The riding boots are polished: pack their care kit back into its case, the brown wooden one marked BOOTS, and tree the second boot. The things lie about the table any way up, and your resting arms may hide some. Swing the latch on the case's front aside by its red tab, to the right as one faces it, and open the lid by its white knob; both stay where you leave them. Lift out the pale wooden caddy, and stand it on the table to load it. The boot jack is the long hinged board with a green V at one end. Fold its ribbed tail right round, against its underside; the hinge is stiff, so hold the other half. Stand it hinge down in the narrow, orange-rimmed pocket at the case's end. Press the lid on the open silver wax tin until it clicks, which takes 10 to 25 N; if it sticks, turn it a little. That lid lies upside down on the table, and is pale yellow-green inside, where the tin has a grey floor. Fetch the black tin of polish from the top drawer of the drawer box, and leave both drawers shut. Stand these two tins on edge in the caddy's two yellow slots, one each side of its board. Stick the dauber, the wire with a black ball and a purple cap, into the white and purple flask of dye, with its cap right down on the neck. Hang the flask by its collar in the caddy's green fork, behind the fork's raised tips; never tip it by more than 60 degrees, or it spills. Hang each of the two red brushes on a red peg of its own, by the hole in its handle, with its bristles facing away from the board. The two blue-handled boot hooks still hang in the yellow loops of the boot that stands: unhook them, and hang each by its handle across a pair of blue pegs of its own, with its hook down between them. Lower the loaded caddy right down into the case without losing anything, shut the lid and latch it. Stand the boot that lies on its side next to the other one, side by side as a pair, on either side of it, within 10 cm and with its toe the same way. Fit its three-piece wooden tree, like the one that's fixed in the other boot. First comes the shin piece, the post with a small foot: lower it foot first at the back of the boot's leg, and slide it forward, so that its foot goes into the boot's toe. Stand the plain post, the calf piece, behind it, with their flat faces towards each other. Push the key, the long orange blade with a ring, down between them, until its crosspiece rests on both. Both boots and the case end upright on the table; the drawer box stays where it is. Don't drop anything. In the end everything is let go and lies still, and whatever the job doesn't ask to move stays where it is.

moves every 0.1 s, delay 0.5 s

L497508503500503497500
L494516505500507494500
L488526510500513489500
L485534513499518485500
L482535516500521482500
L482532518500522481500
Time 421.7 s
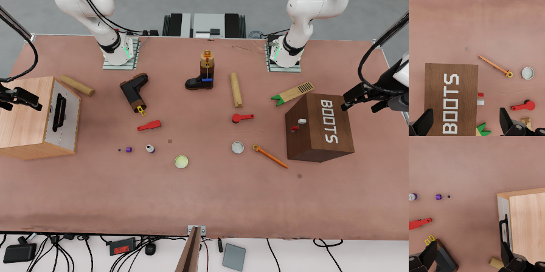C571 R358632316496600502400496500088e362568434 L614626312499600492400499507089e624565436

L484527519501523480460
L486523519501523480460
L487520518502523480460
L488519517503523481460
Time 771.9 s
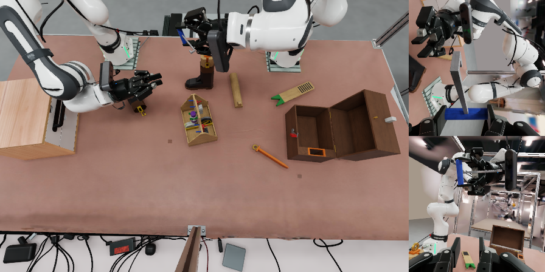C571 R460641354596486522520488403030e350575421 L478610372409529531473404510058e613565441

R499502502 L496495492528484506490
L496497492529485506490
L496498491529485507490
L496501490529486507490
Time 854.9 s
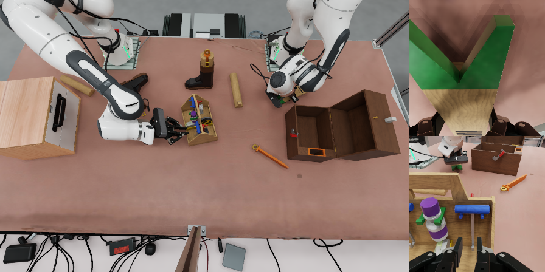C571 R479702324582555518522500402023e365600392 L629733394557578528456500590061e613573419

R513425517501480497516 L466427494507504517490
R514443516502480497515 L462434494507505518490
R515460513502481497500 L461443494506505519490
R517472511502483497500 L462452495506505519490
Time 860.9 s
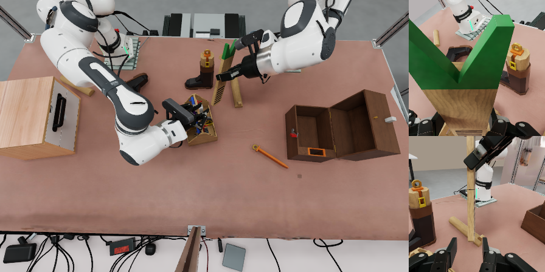C571 R500668338564536568575491434039e384622385 L515648363437571531568532566061e617565441

L501498502
L501498503
L501498503
L501498502
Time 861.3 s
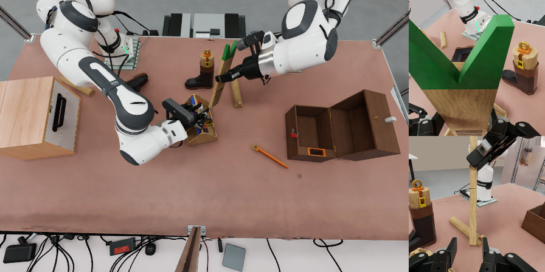C571 R500668338564536568575492434039e384622385 L514647360433569527565537567061e617565441

L501498502
hold
hold
hold
hold
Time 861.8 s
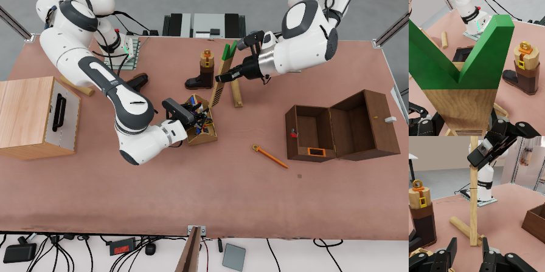C571 R500668339564536568575492434039e384622385 L514646360432568527564537567061e617565442

hold
R507503505
R513507510
R518509514
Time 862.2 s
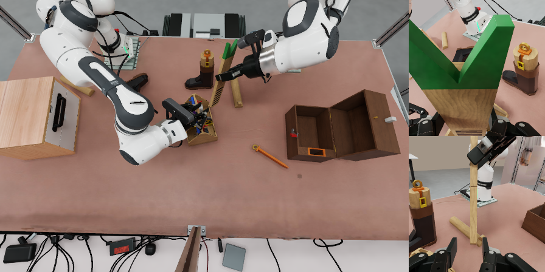C571 R500668339564536568575492434039e384622385 L514646361432568527564537567061e617565442

R519509515
R518508514
R516506511498500500500
R513504508
R512503506
R511503505
R511503505
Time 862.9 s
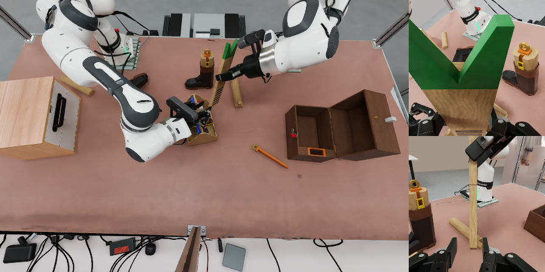C571 R503671342564536568575493434039e384621385 L514646361432568527564537567061e617565442

R512504505
R511503504
R509502503
R507500501
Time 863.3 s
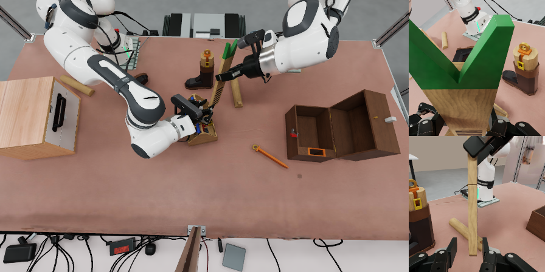C571 R506672345563537569575493434039e385620386 L514646361432568527564537567061e617565442

R506499500
R506499499
R506499499
R505499499
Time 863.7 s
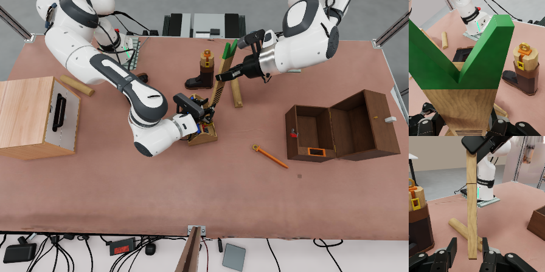C571 R507673347563537568575494434039e385620386 L514646361432568527564537567061e617565442

R504499500
R503499500
hold
hold
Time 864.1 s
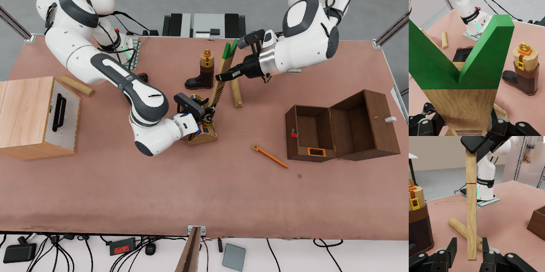C571 R508673347563537568575493434039e385620386 L514646361432568527564537567061e617565442

hold
R499501499
hold
hold
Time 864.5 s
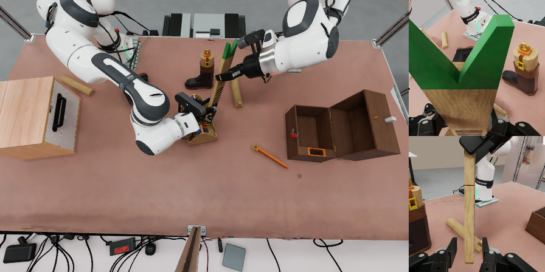C571 R509673347563537568575492434039e386620386 L514646361432568527564537567061e617565442

hold
R500500500500499500460
R500500500500499500460
R500500500501499500462
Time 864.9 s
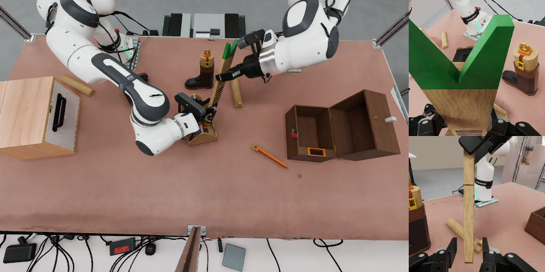C571 R509673347564537568575491434039e386620386 L514646361432568527564537567061e617565442

R499500500501499500478
R499499499501500500487
R499499499501500500487
R499499499501500500487
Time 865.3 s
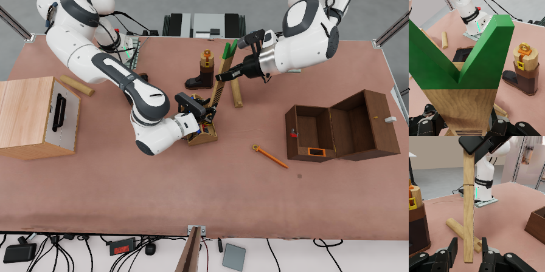C571 R509673347564537568575491434029e386620386 L514646361432568527564537567061e617565442

hold
hold
hold
hold
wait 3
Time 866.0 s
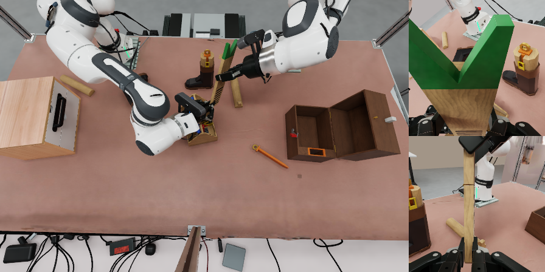C571 R509673347564537568575491434013e386620386 L514646360432568527564537567061e617565442

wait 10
L501501500500501500524
L501501500500501500524
L501501500500501500524
L501501500500501500517
hold
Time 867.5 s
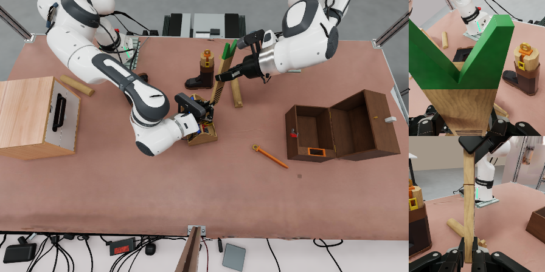C571 R509673347563537568575492434013e386620386 L513646360432568527564537567061e617565442

hold
hold
hold
hold
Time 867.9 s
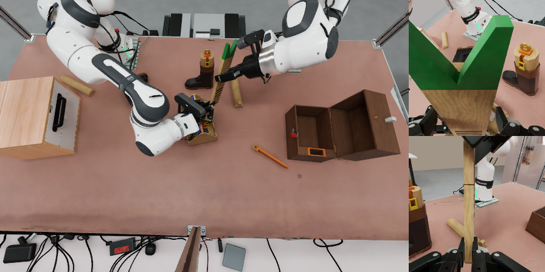C571 R509673347563537568575492434013e386620386 L513646360432568527564537567082e617565442

hold
hold
hold
hold
hold
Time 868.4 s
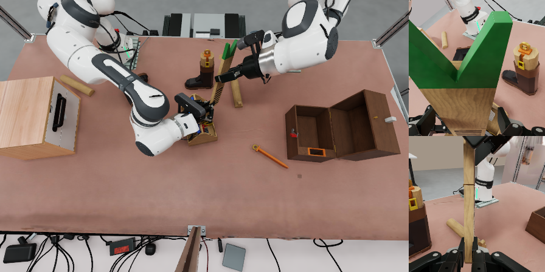C571 R509673347563537568575492434013e386620386 L514646360432568527564537567084e617565442

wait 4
L501496501497498497500
L502492502495496495500
L503484505490493490500
L503477508486490486500
L504469513483488484500
L505466517482487484500
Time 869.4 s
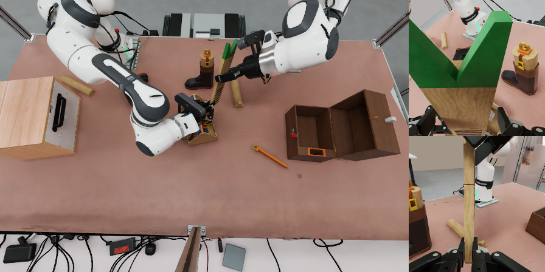C571 R509673347563536568575492434013e386620386 L514646360432568527565537567084e617565442

L507467518482486485500
L509470518482486485500
L510473516481487485500
L511474514481487485500
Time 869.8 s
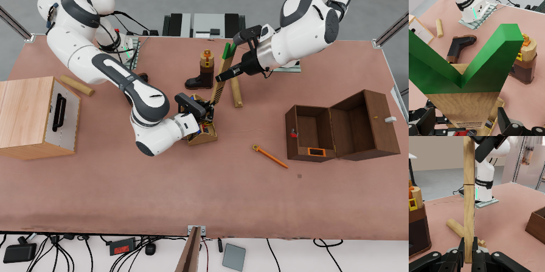C571 R509673347564537568575492434013e386620386 L515644359440578519567535565084e618564445

L511474513481487485500
L510473512481487485500
L509473512482488486500
L508472512484489487500
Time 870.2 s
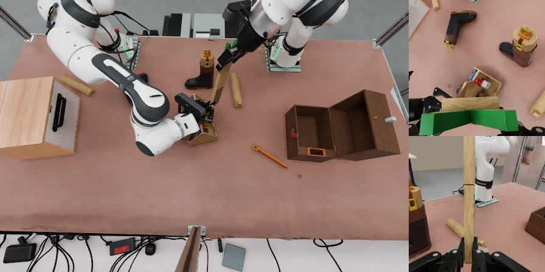C571 R509673347564537568575492434013e386620386 L516635362456590498567534566084e622563455

L507476510487491490500
L506480508490493492500
L505487506493495496500
L504492504496496498500
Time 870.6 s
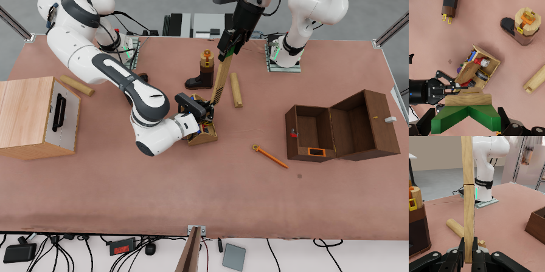C571 R509673347564537568575492434013e386620386 L518629365472594479566535567084e624563462

L503495504497497500500
L502496504
L501496505
L500496506
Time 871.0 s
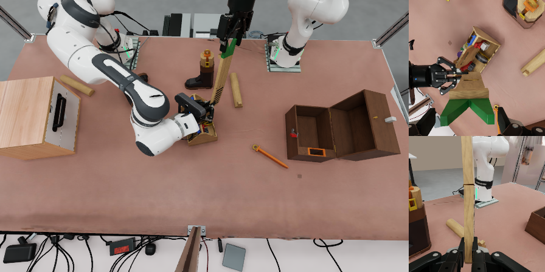C571 R509673347564536568575492434013e386620386 L520622367488592464566535567084e622564466

L501496505
L502496504
L503498502
L503501501
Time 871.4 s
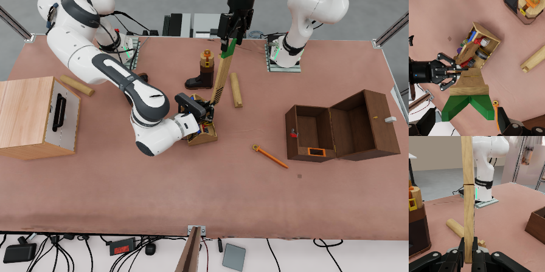C571 R509673347564536568575492434013e386620386 L520621367490592462565535567084e622564466

L503503501
L501503500
L500502500
hold
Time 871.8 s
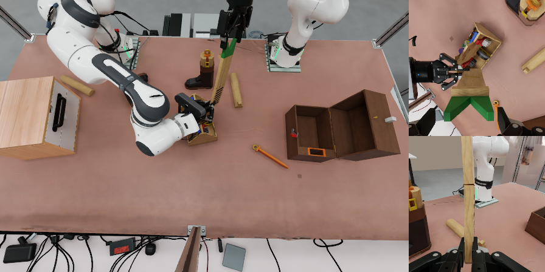C571 R509673347564536568575492434013e386620386 L520620368490591461564536568084e622564468

hold
L498500499
L498500499
L498500499
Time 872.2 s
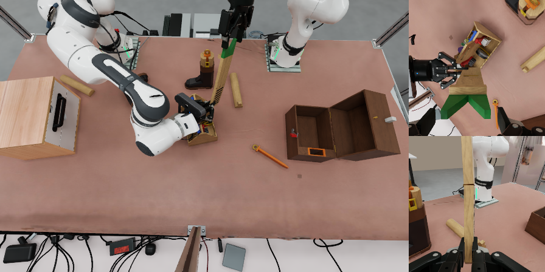C571 R509673347564536568575492434013e386620386 L521620368490591460564536568084e623564469

L498500499
hold
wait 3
L499503500
L498506500
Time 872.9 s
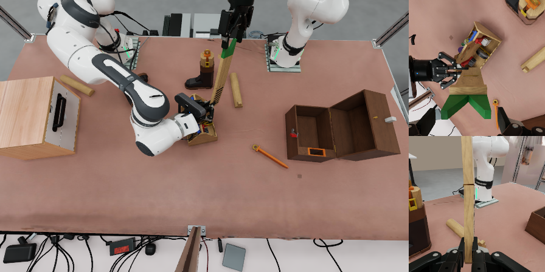C571 R509673347564536568575492434013e386620386 L521620368490591460564537568084e623564469

L497509500499500500500
L497507500
L497508500
L497508499
L497508499498499500500
L497506499
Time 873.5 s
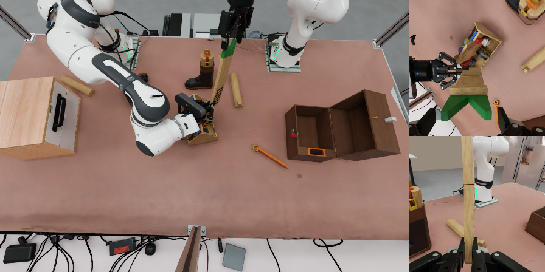C571 R509673347564536568575492434013e386620386 L520621368490591460564537568084e623564469

L498504499
L499501499
hold
L500499498
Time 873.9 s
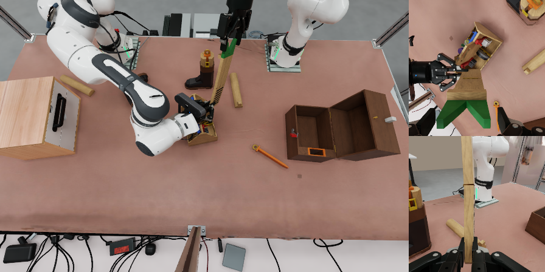C571 R509673347564536568575492434013e386620386 L520623368489591460564537567084e623564469

hold
hold
hold
L499500500500500500460
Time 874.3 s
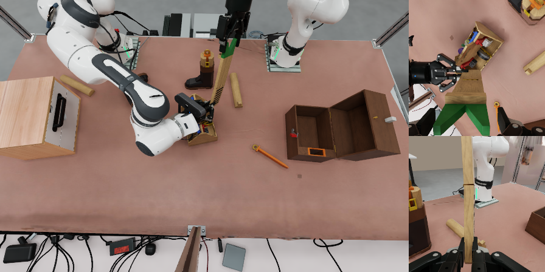C571 R509673347564536568575492434013e386620386 L519625368489590458563538567084e623564469

L499499500500500500460
L499499500501500500460
L499499499501500500460
L499500499501500500460
L499500499501500500460
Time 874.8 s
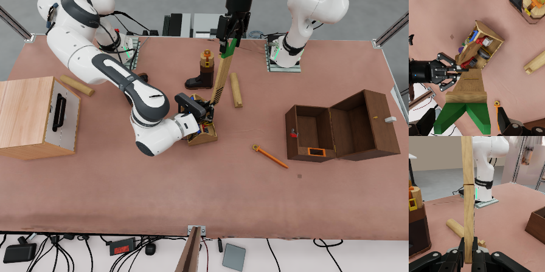C571 R509673347564536568575492434013e386620386 L520625368490590458563539567084e622564469

L499500499501500500460
hold
hold
hold
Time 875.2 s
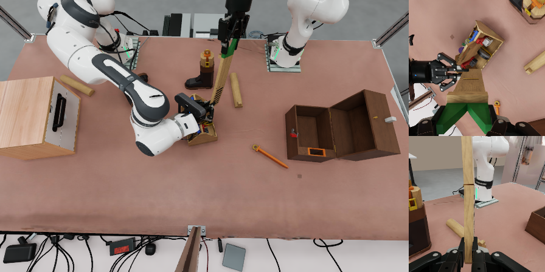C571 R509673347564537568575492434013e386620386 L519625368490590458563539567061e622564469

hold
hold
hold
hold
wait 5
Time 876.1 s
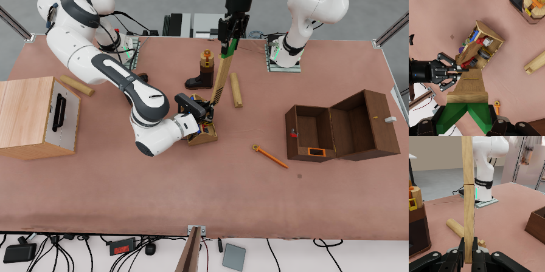C571 R509673347564536568575492434013e386620386 L519624368490590458563538567061e622564469

R498501503502501503490
R496501505505503506490
R492501508509505510490
R489500510512507513490
R487499512514508515490
R487498513515509515490 L499499502
R487496513515510515490 L499499502
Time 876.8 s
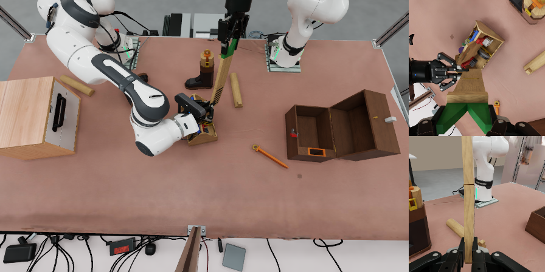C571 R509673347564537568575493434013e386620386 L519625368490590458563538568061e622564468

R487495513516510515490 L499499502
R488494513516510515490 L499499502
R488494513516510515490 L499499502
R489493513515510515490 L500499501
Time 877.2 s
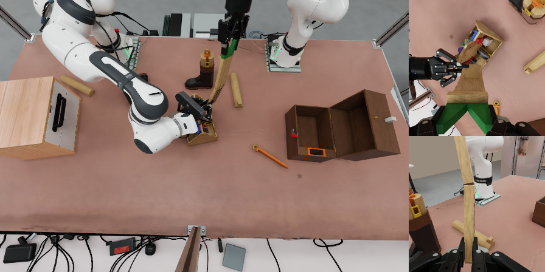C571 R506674349563538568571509430013e384616387 L519625367490591459563538568061e622564468

R490492513515510515490 L500499501
R491491512515511516490
R491490512515511516490
R492489512515511515490
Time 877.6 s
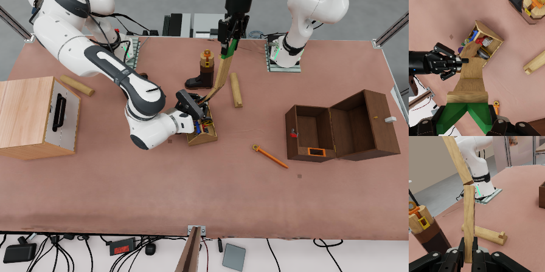C571 R503673353563538568561530427013e380611388 L519625368490591459563538568061e622564468

R493489511515511515490
R494488510515511515490
R495487510515511515490
R495486509515511515490
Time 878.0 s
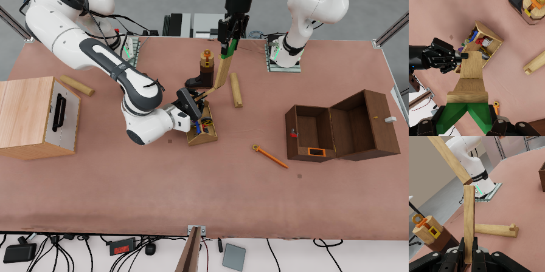C571 R500672357562538568549549428013e378605391 L519625368490591459563538568061e622564468

R496486509515510515490
R497485508514510515490
R497485508515510515490
R498483507515511515490
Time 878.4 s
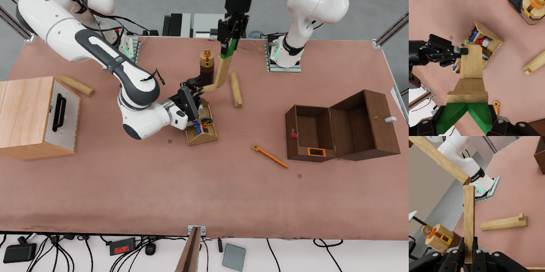C571 R497669361563538568533566433013e377600394 L519625368490591459563538568061e622564468

R498482507515511515490
R499482507515510515490 L500498500
R499481506515510515490 L500498500
R500481506516510514490 L500498500
